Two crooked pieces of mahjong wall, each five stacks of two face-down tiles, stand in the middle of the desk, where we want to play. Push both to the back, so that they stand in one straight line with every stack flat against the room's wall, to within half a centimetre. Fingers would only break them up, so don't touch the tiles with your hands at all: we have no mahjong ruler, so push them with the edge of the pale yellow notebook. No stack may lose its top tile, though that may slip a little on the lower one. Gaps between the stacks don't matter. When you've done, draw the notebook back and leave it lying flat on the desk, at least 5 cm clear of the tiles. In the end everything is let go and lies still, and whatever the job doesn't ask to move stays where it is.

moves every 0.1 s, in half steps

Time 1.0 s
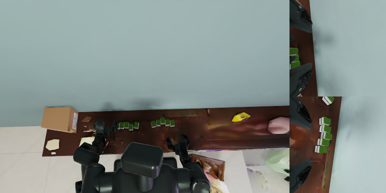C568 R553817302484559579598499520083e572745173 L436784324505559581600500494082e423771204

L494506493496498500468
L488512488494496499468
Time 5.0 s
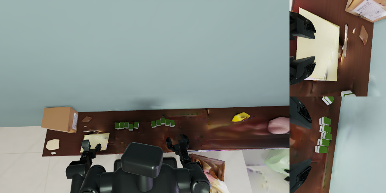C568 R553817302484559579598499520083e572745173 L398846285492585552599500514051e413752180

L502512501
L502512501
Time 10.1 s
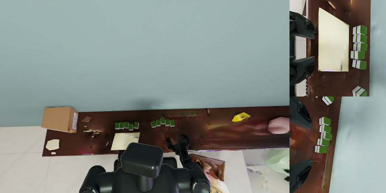C568 R553817302484559579598499520083e572745173 L464848272498576565600500503051e422751174

L496508531
L491502546
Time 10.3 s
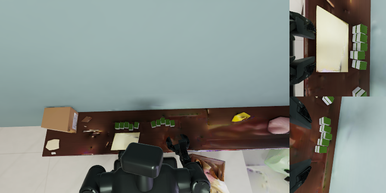C568 R553817302484559579598499520083e572745173 L463849275498576565600500503051e422753175

L490500548
L493498541
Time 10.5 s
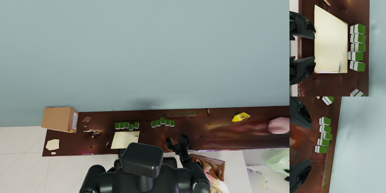C568 R553817302484559579598499520083e572745173 L463849279498576565600500503051e422755177

L496496535
L499496532
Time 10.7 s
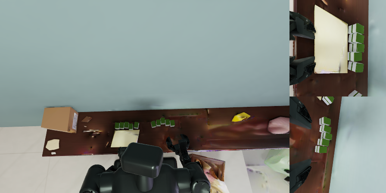C568 R553817302484559579598499520083e572745173 L462849282498576565600500503051e423756179

L498496534
L498496545
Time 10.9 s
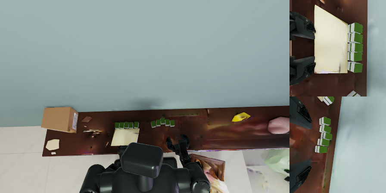C568 R553817302484559579598499520083e572745173 L462849285498576565600500503051e423758181

L498496556
L496494566e497532542
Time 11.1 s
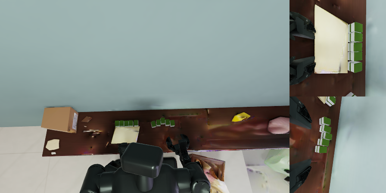C568 R553817302484559579598499520083e572745173 L463849290498576564600500503051e424761184

L495494567e494530545
L493494567
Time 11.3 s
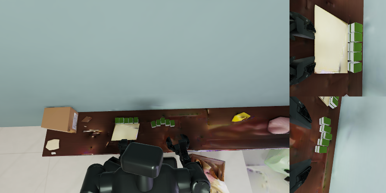C568 R553817302484559579598499520083e572745173 L462849296498576565600500503051e423764189

L495494563
L496494566
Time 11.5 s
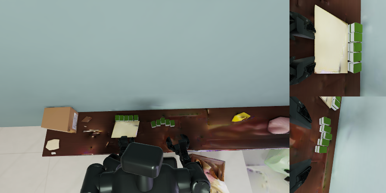C568 R553817302484559579598499520083e572745173 L462849301498576565600500503051e424767193

L496494566
L496494561
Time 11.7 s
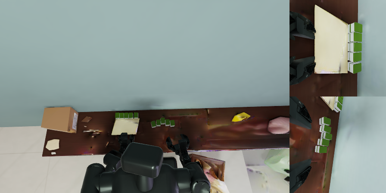C568 R553817302484559579598499520083e572745173 L462849307498576565600500503051e425769197

L495494557e494518545
L497494542e488512538
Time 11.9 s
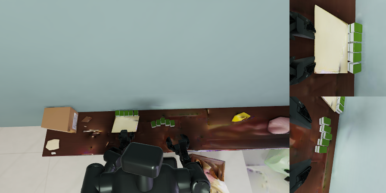C568 R553817302484559579598499520083e572745173 L461849312498576565600500504051e425771201

L497494533
L499498517
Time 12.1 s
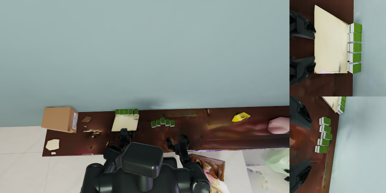C568 R553817302484559579598499520083e572745173 L461849313498576565600500503051e424771203

L500496511
L501494509
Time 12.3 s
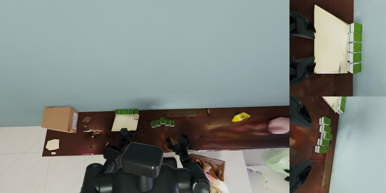C568 R553817302484559579598499520083e572745173 L461849314498576565600500503051e424771203

L501494509
L501494509
L499494508
L499494508
L501494509
L500486500498498499500
L500480489494498498500
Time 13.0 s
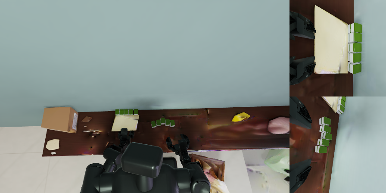C568 R553817302484559579598499520083e573745173 L461848313497577564600500504051e424772203

Re540494508 L497476501492500499500
Re554492512 L493480512487500499500
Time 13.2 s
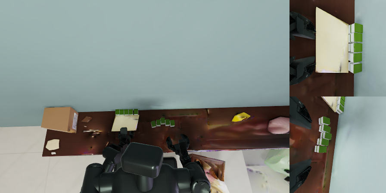C568 R554816302485559579598499520083e576745174 L461847312498580560600500503051e424772205

L484480552487498499500
R497502497 L477486579490498498500e500522591
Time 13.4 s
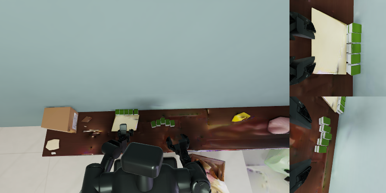C568 R553816302484559579598499520083e580744174 L460846317498583556600500503051e425774211

Re533494510 L472492586492498499500e491516596
Re540492513 L471498579491500501500
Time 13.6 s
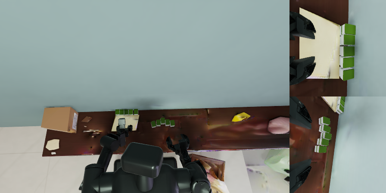C568 R553816302484559579598499520083e582744175 L457846325498585553600500504051e425775220

L482512551
R499504497 L493522527
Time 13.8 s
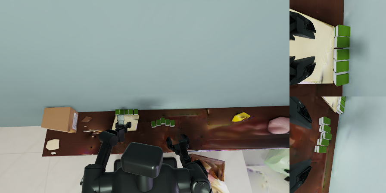C568 R553816302484559579598499520083e584743176 L455847330498585552600500504051e425776225

L500532485496500500500
Re523496508 L501528461493502501500e484496487
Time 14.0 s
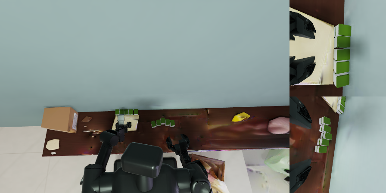C568 R553816302484559579598499520083e585743176 L455848330498585552600500504052e424776225

Re527494509 L502524435493502501500e477492466
L504522415491502501500
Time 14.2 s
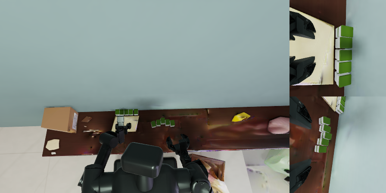C568 R554816302484559579598499520083e587743177 L455848326498585553600500505052e422775222

L508524401491502501500
L508522399491502501500
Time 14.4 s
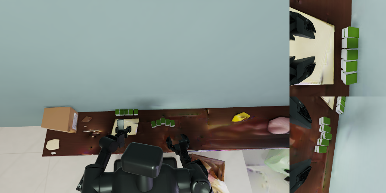C568 R553816302484559579598499520083e587743177 L455848320498585553600500505052e421774216

L511522398491504501500
L515522398491504501500
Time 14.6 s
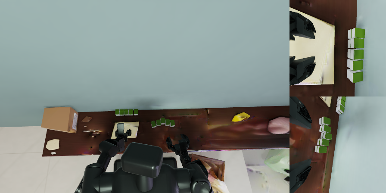C568 R553817302484559579598499520083e588743177 L456848313498585553600500505052e420772210

Re513498506 L524522397491504501500
Re515498506 L532520399492504499500
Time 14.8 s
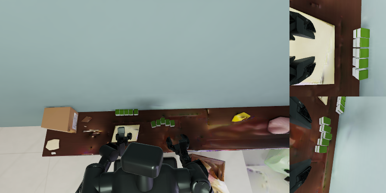C568 R553817302484559579598499520083e588743177 L457848306497585553600500505052e419770204

L545520404492504499500
L556518411492504499500
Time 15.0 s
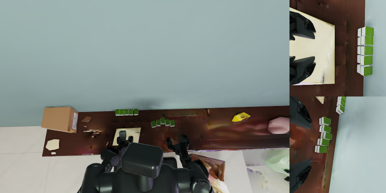C568 R553817302484559579598499520083e589742178 L460848300497585553600501505052e420769200

L568518422492504499500
L577516431493504497500
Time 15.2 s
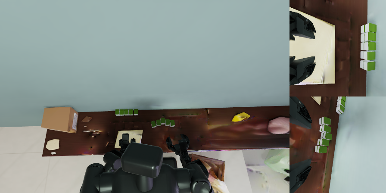C568 R553817302484559579598499520083e589742178 L466848295496584553600501505052e422768197

L585516443493504497500
L585514454493504497500
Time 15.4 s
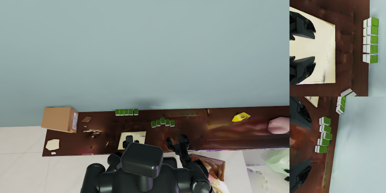C568 R553817302484559579598499520083e589742178 L473848292497585553600501505052e426769196

L586512467493504497500
L584512477494504498500
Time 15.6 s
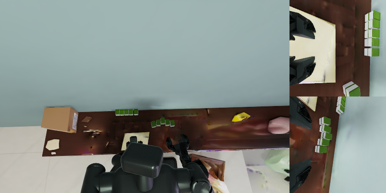C568 R553817302484559579598499520083e589742178 L480848291497585553600501505052e430770196

L586512482494504498500e533518525
L585512484494504498500e530518530
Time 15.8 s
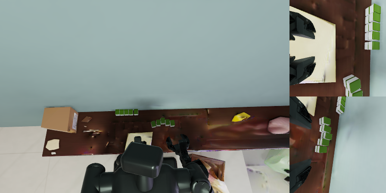C568 R553817302484559579598499520083e589742178 L487848291497585553600501505052e434772199

L582512485494504498500
L578512485494504498500
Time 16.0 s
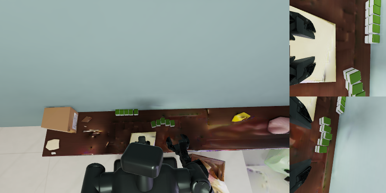C568 R553817302484559579598499520083e589742178 L494848292497585553600501505052e437773201

L559512484496504498500e518510525
L542512483e499510528
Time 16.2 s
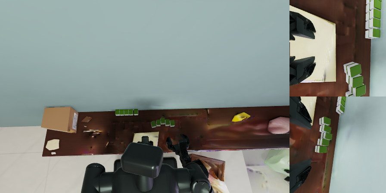C568 R553817302484559579598499520083e589742178 L499848291497585553600500505052e439774203

R496510494494502499468 L515490491
R495520487486506498468 L498470499498502499500
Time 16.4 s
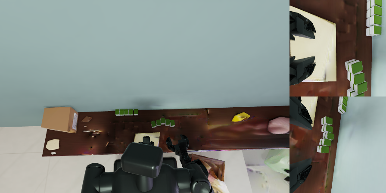C568 R553819300486562577598499519073e589743178 L501847290498586552600500503052e438774205

R477538477481508498472 L461460505
R461552468481510498485 L431464503e431490499
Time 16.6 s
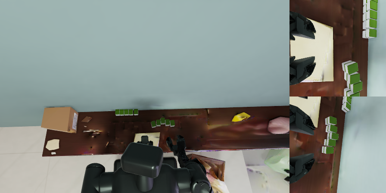C568 R551823298489568573599499515053e586746179 L496843291499586552600499504051e434774204

R429564463477510499500 L390474499499498502531e402478491
R403566463474510500500e451560529 L368474503502500501531
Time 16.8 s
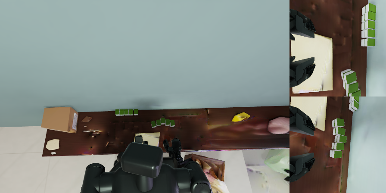C568 R544831293493574566599499511051e581751180 L485840291499586552600499504064e424771203

R378550474476510501500e437568541 L355472503502500501524
R373540481478508501500 L355474499499500502511
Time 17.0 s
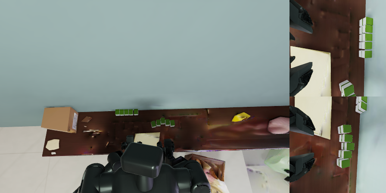C568 R533836290497580560600499507051e574757184 L471838291499586552600499503081e412766201

R367532486481506503500 L363476500
R370532488483506499500 L371476501e420432473
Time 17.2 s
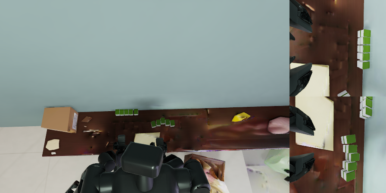C568 R521840288499584554600499504051e564762188 L457835291499585552600499503083e403760200

R385530490491502501500e446536544 L409484498e449450476
R400528494e480528542 L440490498
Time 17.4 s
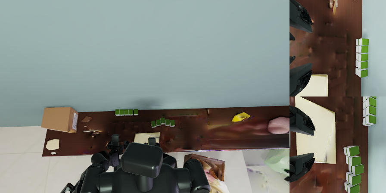C568 R509842287499585552600500503051e558766191 L449834291498585552600500503083e398755198

R440524498 L474494495
R455514498 L490496498
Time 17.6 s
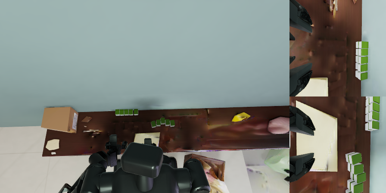C568 R504845287498585552600500504051e557767194 L446833291498585552600500504083e396753197

R481506503e506510516
R493502501e512508514
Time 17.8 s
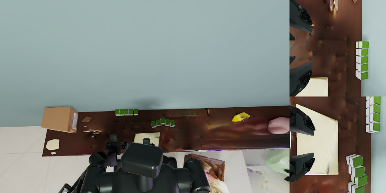C568 R502845286498586552600500504051e557768195 L447833291498585552600500504083e396753197

R501498507
R498498504
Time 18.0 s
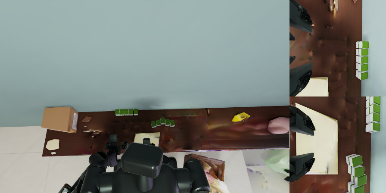C568 R502845287498585552600500504051e558768195 L447833291498586552600500504083e396753197

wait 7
R500504500
R500510500
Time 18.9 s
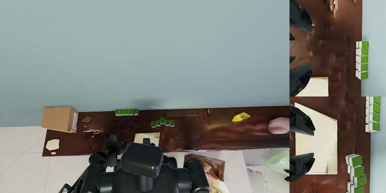C568 R502846287498585552600500504051e558768196 L447833291498586552600500504083e396753197

R500512500e526510520
R500512500e534512528
